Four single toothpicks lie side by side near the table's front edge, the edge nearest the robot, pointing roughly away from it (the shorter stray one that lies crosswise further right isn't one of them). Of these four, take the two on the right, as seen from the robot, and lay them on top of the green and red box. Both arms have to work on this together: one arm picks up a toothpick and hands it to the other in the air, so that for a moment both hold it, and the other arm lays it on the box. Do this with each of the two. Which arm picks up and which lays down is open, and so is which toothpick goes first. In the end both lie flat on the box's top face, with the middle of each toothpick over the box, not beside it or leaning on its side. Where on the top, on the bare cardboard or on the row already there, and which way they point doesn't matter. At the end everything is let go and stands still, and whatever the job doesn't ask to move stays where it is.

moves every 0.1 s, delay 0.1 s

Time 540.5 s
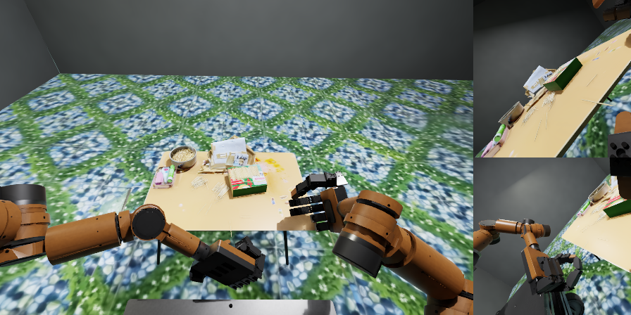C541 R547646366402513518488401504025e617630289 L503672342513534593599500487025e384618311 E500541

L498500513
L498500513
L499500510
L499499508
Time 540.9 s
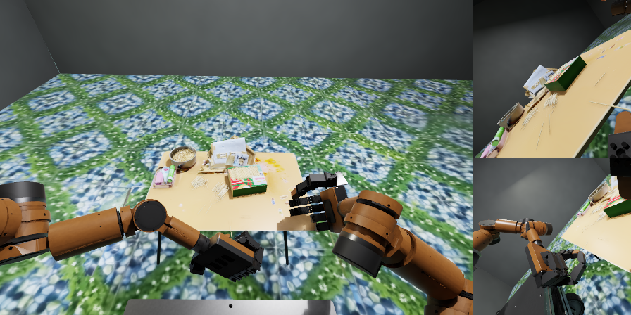C541 R547646366402513518488401504025e617630289 L502672347513534593599500487025e384617312 E500541

L499499504
hold
hold
hold
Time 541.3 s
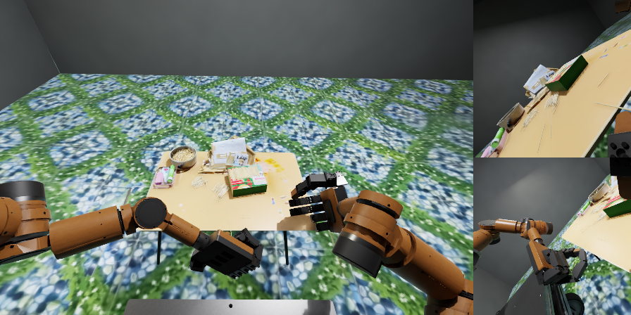C541 R547646366402513518488401504025e617630289 L502671348512534593599500487025e385617312 E500541

L500500502
L500501503
L500500502500500500492
L501500500500500500492
L501500500
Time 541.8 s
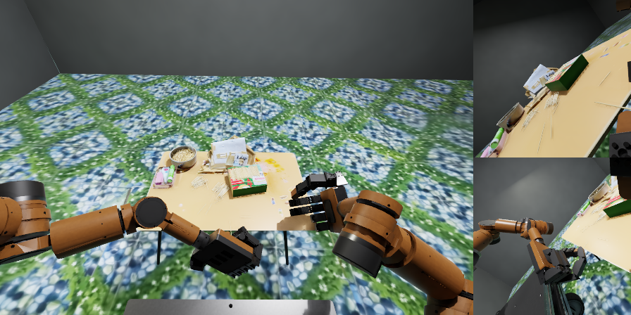C541 R547646366402513518488401504025e617630289 L502672349512534593599500487017e385617312 E500541

hold
hold
L500499500500500500493
L500499500500500500493
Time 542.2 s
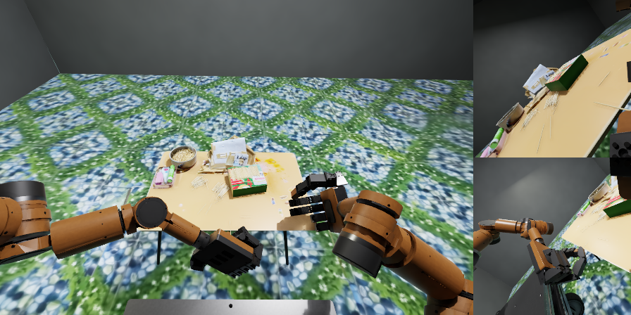C541 R547646366402513518488401504025e617630289 L502672349512534593599500487017e385617312 E500541

hold
hold
hold
hold
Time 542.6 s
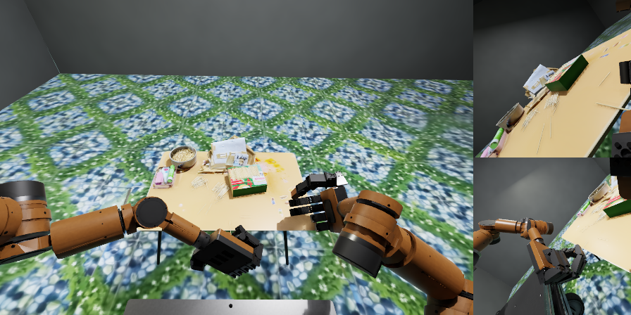C541 R547646366402513518488401504025e617630289 L502672349512534593599500487007e385617313 E500541

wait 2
L500498500
L500496500
L500494500
L500494500
L500497500
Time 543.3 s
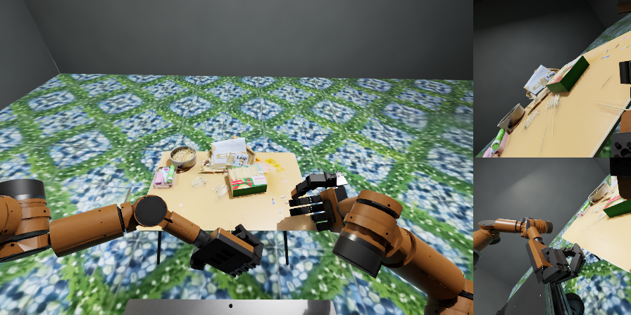C541 R547646366402513518488401504025e617630289 L502670349512534593599500487007e385616313 E500541

hold
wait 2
L500494500503503503500
L499488500505505505500
R499500500500501500500 L500484501506507506500
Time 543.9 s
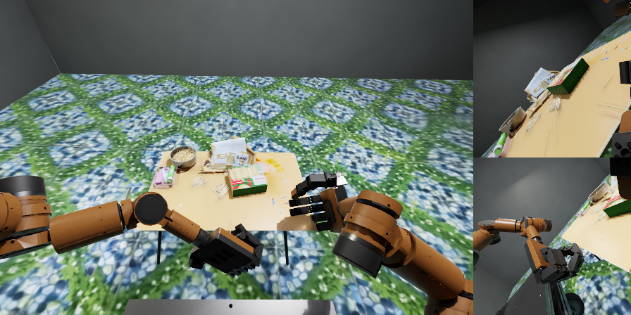C541 R547646366402513518488401504025e617630290 L502668349514532594599503484007e385614315 E500541

Re504496510 L500484501507508507500
R497500500500501499500e505495513 L500482502508508507500
R497500500 L499482502509509508500
R495500499500502499500 L499483503509509509500
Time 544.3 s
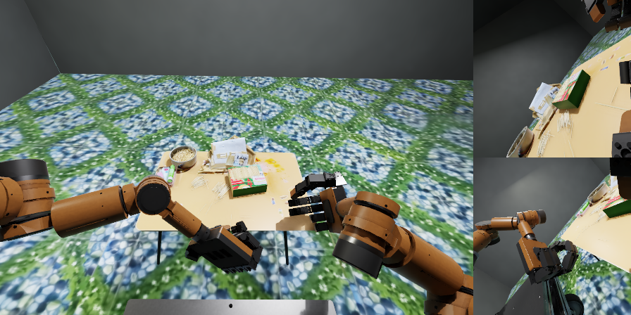C541 R547646366403513519488401504025e618630292 L502663349521526594596514475007e387608321 E500541

R494500500 L500483503509509509500
R492500500e499494511 L500484503512513512500
R492500500500502500500e500494513 L498485504515516515500
R493500500 L498485506517519518500
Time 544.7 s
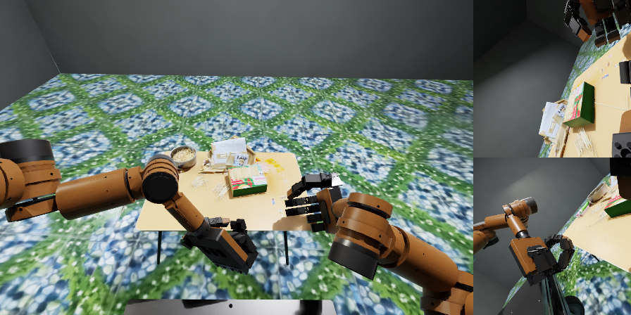C541 R544646365403514521487401504025e616628294 L500656350536514592584538462007e394597327 E500541

R491500500500502499500 L498485507518520520500
R489500500500503499500 L499485509519520519500e528479498
R488500499500502499500e492492512 L499487510519521519500e526485494
R484500499500502499500e490490515 L498491509518520520500
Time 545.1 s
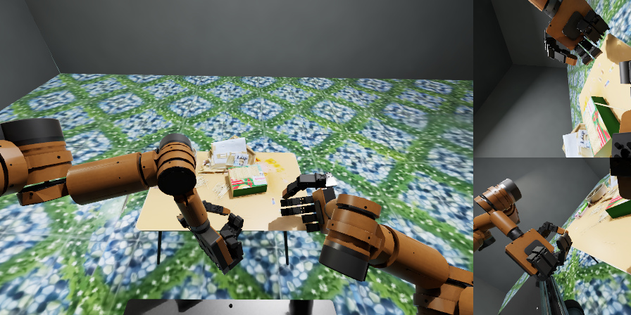C541 R540646366404515523486401505025e612627296 L499651353558504581558567455007e404587329 E500541

R482500501500503498500 L498492509519520520500
R478500500500503498500 L499493509516517516500
R476500499500503499500 L499495508513514513500e512501492
R477500499500503499500e482486512 L499497508511512512500e510508491
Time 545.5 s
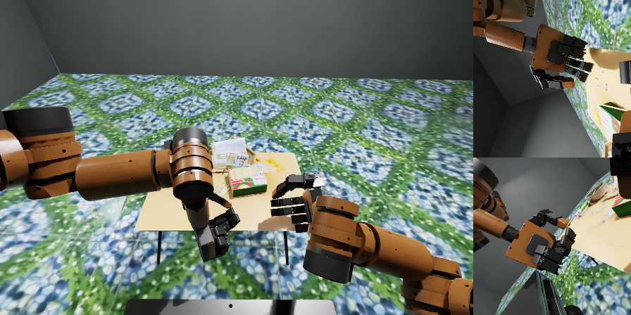C541 R531646365405517527484401506025e604623300 L498647358580505560520592465007e414579326 E500541

R477500500501503499500e483484515 L499499506510511511500
R481499501501503498500 L499499507510510510500
R484499500 L499498507509510510500
R487499500 L500498506509510509500e504507494
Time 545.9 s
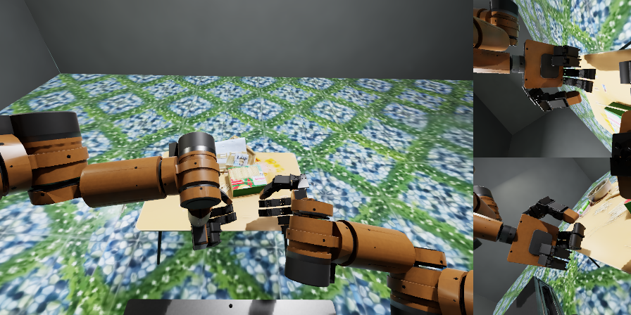C541 R523646365406519530482402506025e597618303 L498647360587510549501597477007e417580324 E500541

R489500500e495487514 L500498506509509508500e502512494
R491500501e497486517 L499500504506507507500
R493499503 L500499504506507507500
R494500501 L500499503504504504500
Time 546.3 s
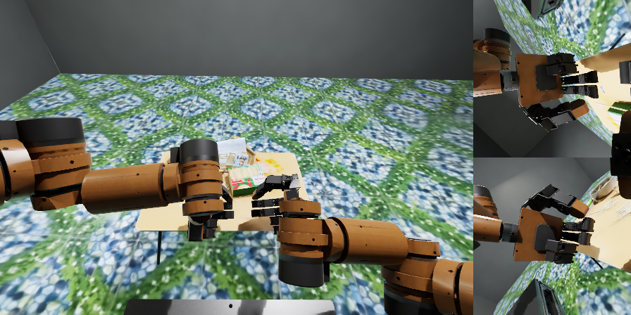C541 R517646364406519530482402506025e593614306 L497647363591517538486598490007e418581322 E500541

R495500501 Le499514495
Re500491510 Le498514496
Re502492511
R503500502
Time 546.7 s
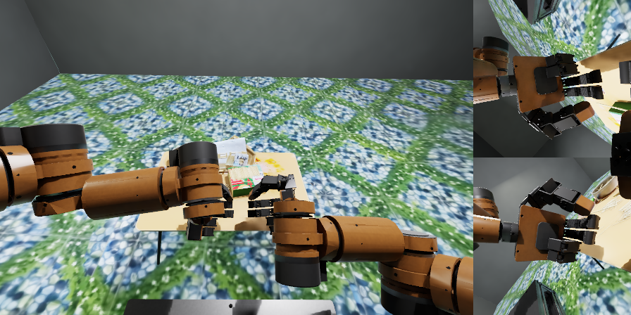C541 R514646364406519530482402506025e592612308 L497646364592519535482598494007e418584320 E500541

R503500501
R503500502
R503501502
hold
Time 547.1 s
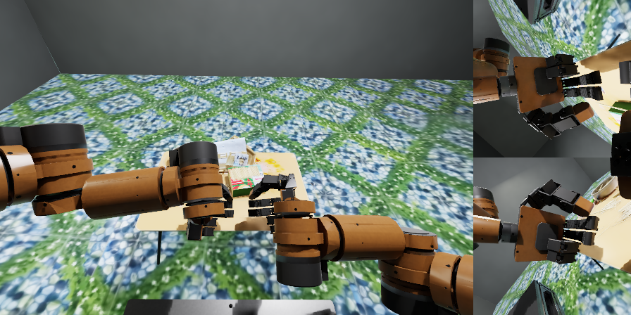C541 R514646365407519530482402506025e592611309 L497646364592519535482598494007e418584320 E500541

hold
hold
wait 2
R495499498
R490499497
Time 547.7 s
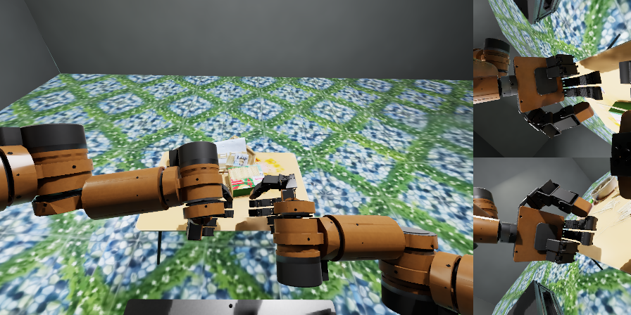C541 R515646365407519531482402506025e592611309 L497646364592519535482598494007e418584320 E500541

R487499497
R486500498e490487506
R489500499e493487509
R493498501
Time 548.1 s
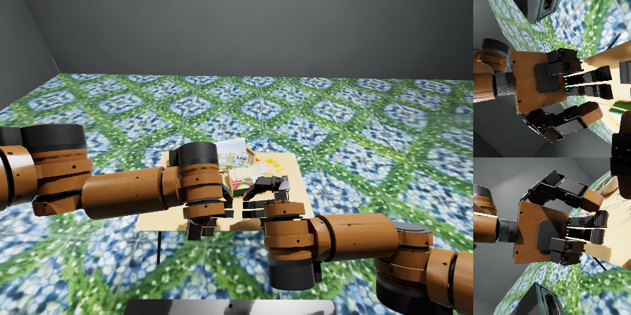C541 R510646363407519531483402507025e588608309 L497646364592519535482598494007e418584320 E500541

R497499501
hold
hold
hold
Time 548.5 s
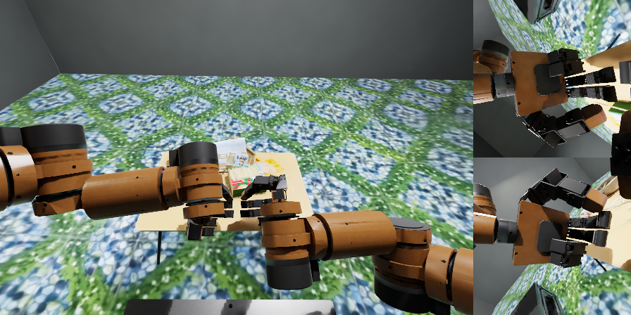C541 R508646364407519531482402506025e587607310 L497646364592519535482598494007e418584320 E500541

R499500499
R498501499
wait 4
R500499500500500500491
R500499500500500500491
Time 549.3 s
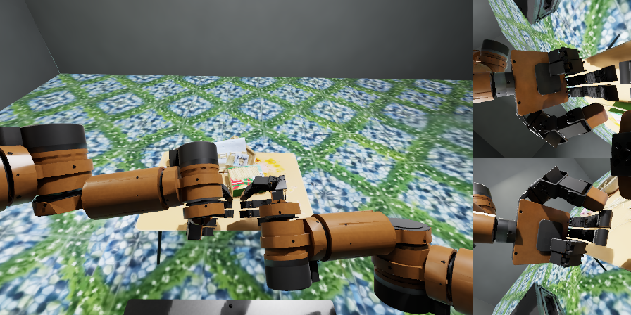C541 R508646364407519531482402506021e587607310 L497646364592519535482598494007e418584320 E500541

hold
hold
hold
R500500500500500500493
R500500500500500500493
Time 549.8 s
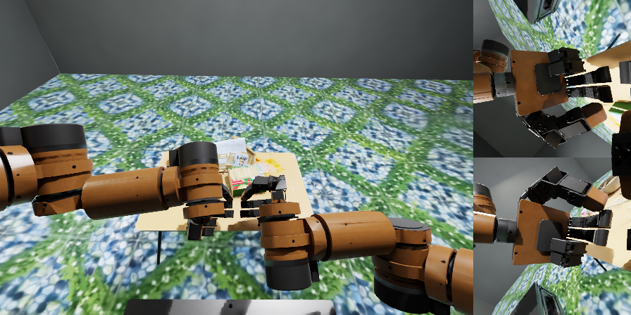C541 R508646364407519531482402506011e587607310 L497646364592519535482598494007e418584320 E500541

hold
hold
hold
hold
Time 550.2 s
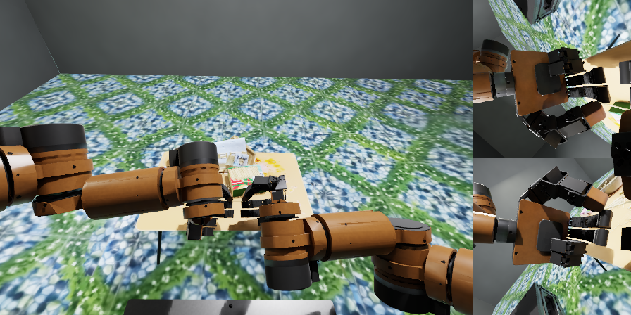C541 R508646364407519531482402506007e587607310 L497646364592519535482598494007e418584320 E500541

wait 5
L500499500500500500512
L500499500500500500512
hold
hold
hold
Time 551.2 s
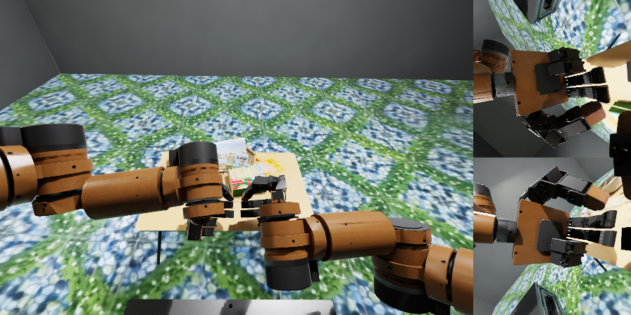C541 R508646364407519531482402506007e587607310 L497646364592519535482598494019e418584321 E500541

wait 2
R504500500501500499500 L495500499500500500507
R507500500501499498500 L491500499500500500507
R508500500501498498500 L487500500
R508499501501497498500e510497510 L484500500e484515504
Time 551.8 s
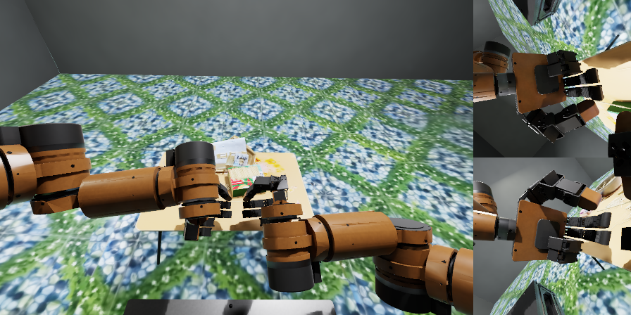C541 R509646363407520530481402505007e588607310 L495646363592519535482598494026e417585322 E500541

R508499501502493494500e512494514 L480500500e481518504
R508498503504488491500 L478501498
R507498506507483487500 L477499496
R507497508509479483500 L476498495
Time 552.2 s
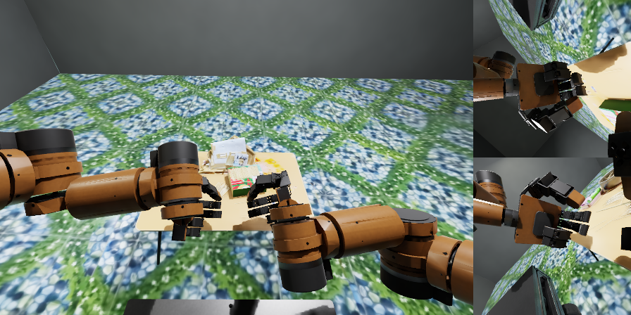C541 R513646364406530517469405497007e593605316 L486646363592519535482598494025e408590325 E500541

R507495512509477481500 L476497493
R506494514509477481500 L476497492e480509504
R505493517510476481500e513489513 L478497493e482509503
R505493519510475480500e514492511 L480497493
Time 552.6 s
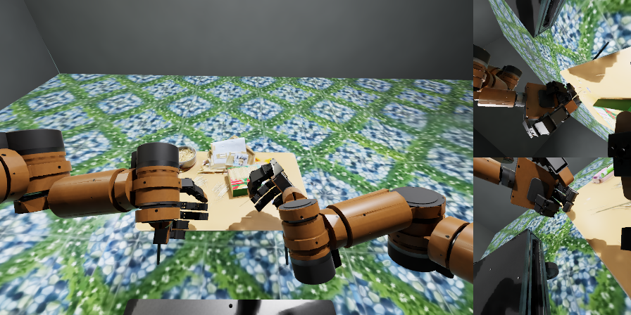C541 R515645368415552493451417474007e598599323 L477644360592519535482598494025e400592327 E500541

R504494519510475480500 L490498496
R503493520510475479500 L498500499
R502494521510474479500e511490509
R500494521510474479500e511496505
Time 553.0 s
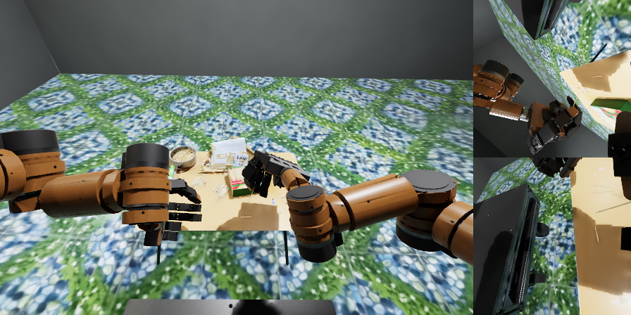C541 R516642376449581472446444437007e604592330 L472644358592519535482598494025e396593328 E500541

R498498521510474479500
R495499522511473479500
R492502524511473478500e499492504
R489504526510473478500e493500498
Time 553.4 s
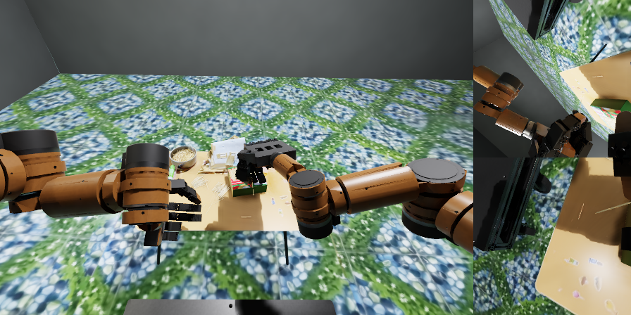C541 R514642385492596474465472410007e607587333 L472644358592519535482598494025e396593328 E500541

R487507523509474479500
R488507522510474480500
R490508517509475481500
R493508513509477481500
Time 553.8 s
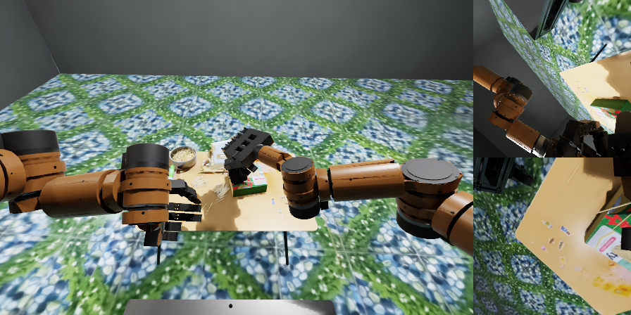C541 R509645395531595494500493400007e603587332 L472644358592519535482598494025e396593328 E500541

R495508509506484487500
R497508507502491493500
R500508506502494495500e495511493
R500508504502496497500e496513492
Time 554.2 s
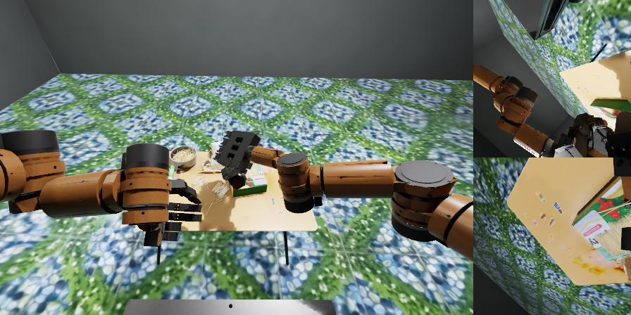C541 R507648398547588509520499402007e600587331 L472644358592519535482598494025e396593328 E500541

R499510500501496498500
R499508501501496497500
R500504501
Re498504497
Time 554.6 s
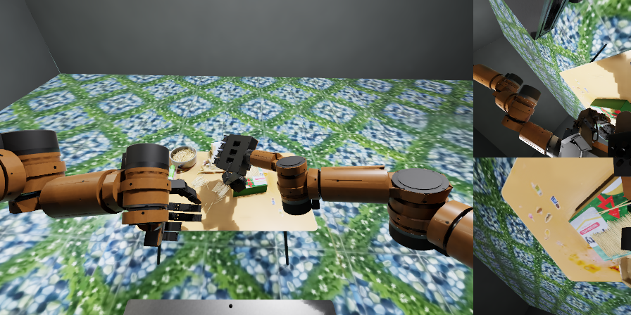C541 R507652400551585514527500404007e598591328 L472644358592519535482598494025e396593328 E500541

Re498505497
hold
hold
hold
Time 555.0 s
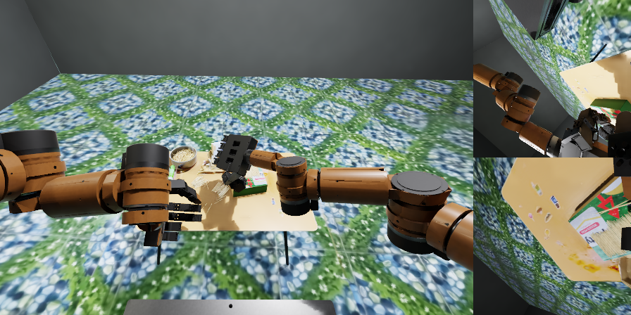C541 R507652400551585514527500404007e598592328 L472644358592519535482598494025e396593328 E500541

hold
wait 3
R500503499
R500506498
R500505499
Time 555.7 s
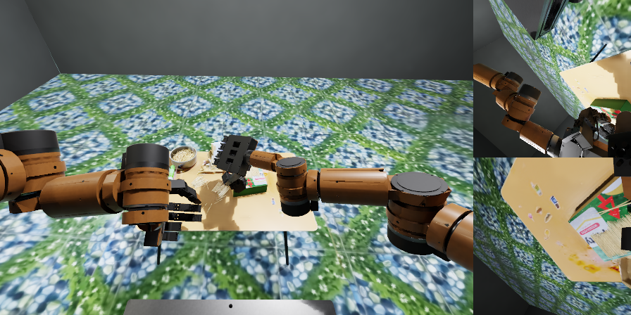C541 R507653399551585514527500404007e598593327 L472644358592519535482598494025e396593328 E500541

R500503500
R500501500500500500518e498506495
R500500500500500500518e498506496
R499501498499500500505
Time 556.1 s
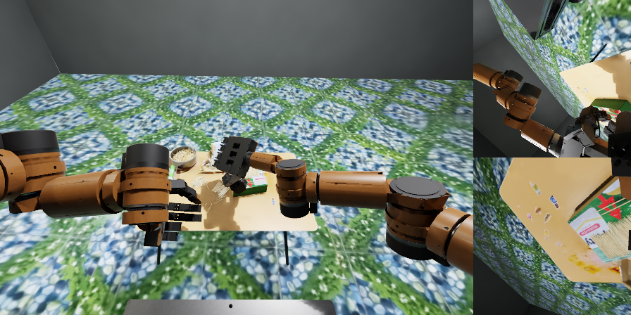C541 R507654400551585515527501404022e597594326 L472644358592519535482598494025e396593328 E500541

hold
hold
hold
hold
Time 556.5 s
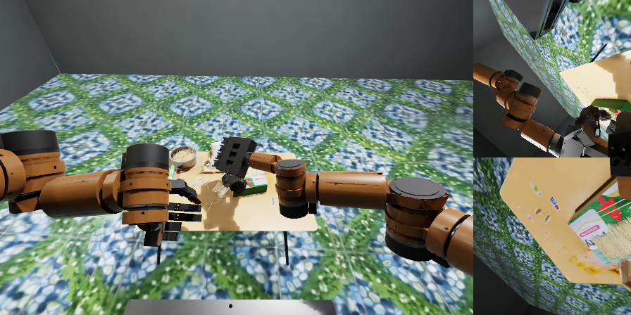C541 R507654399551585514527500404025e597594326 L472644358592519535482598494025e396593328 E500541

hold
hold
hold
R500494500
R500489500
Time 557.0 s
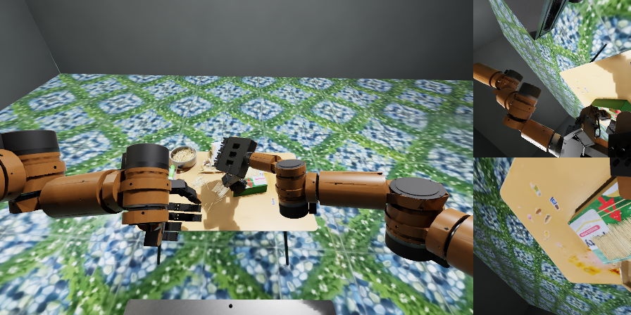C541 R507653399551585514527500404025e597594326 L472644358592519535482598494025e396593328 E500541

R500485501
R500483501
R507483494e512501504
R514483488e520505504
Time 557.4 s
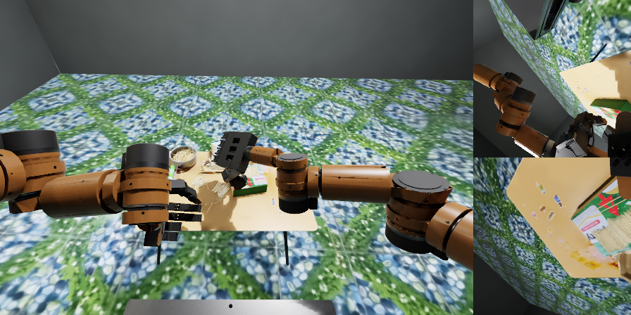C541 R508647399551584515527500404025e600592328 L472644358592519535482598494025e396593328 E500541

R528485476
R541484468
R550486461
R555488456
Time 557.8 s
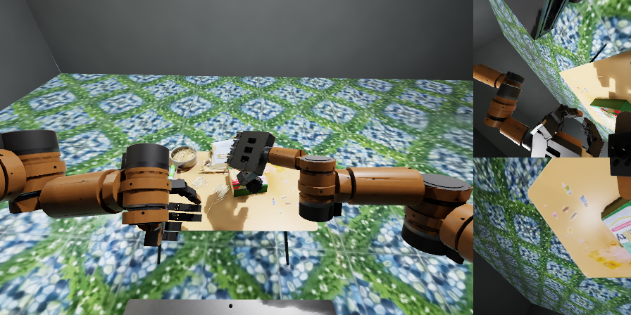C541 R522640387551585514527500404025e616596330 L472644358592519535482598494025e396593328 E500541

R553491458
R549493461
R527497478
R507500495
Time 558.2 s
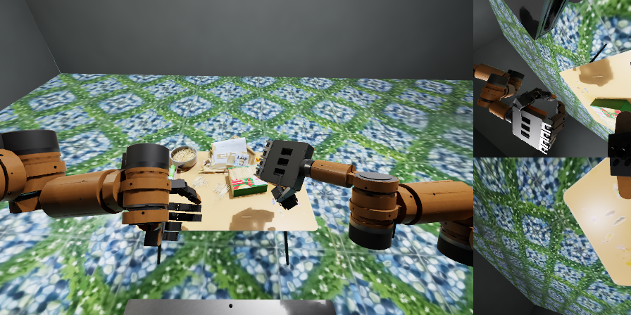C541 R543636371551585514527500404025e635600327 L473644358592519535482598494025e397593328 E500541

hold
hold
hold
hold
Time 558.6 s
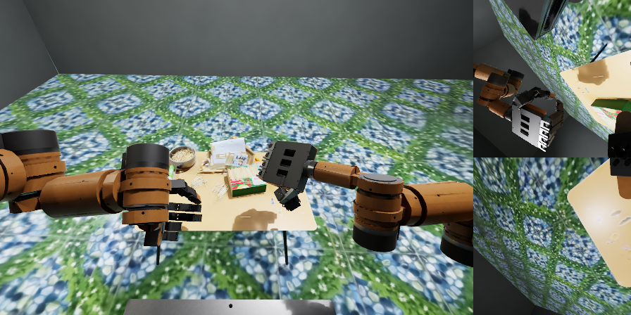C541 R543637370551585514527500404025e636600327 L472644358592519535482598494025e396593328 E500541

hold
hold
hold
hold
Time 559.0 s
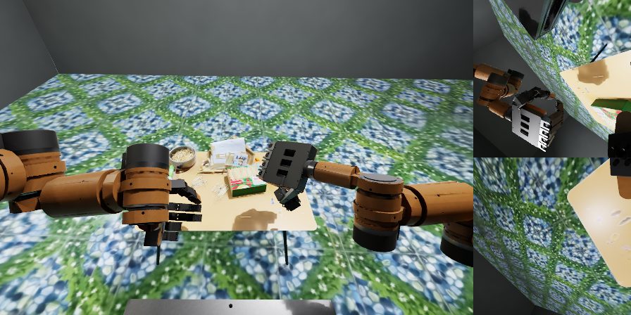C541 R543637370551585514527500404025e636600327 L472644358592519535482598494025e396593328 E500541

hold
hold
hold
hold
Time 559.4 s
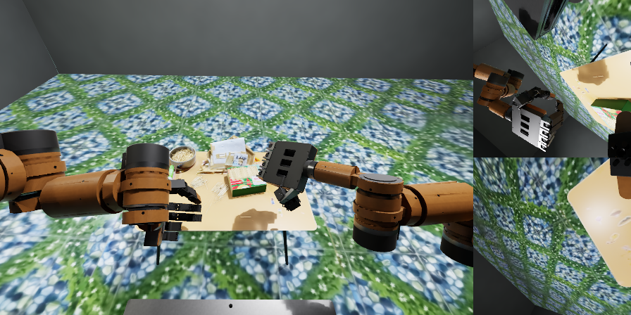C541 R543637370551585514527500404025e636600327 L472644358592519535482598494025e396593328 E500541

hold
hold
hold
hold
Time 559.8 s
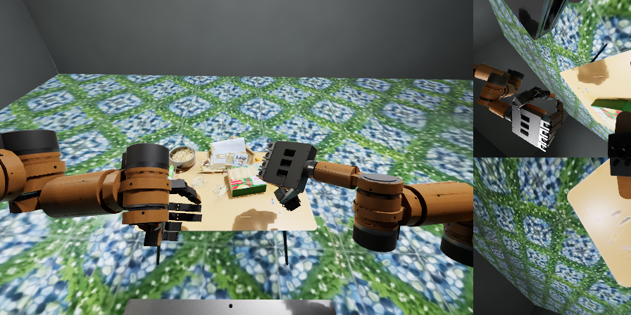C541 R543637370551585514527500404025e636600327 L472644358592519535482598494025e396593328 E500541

done
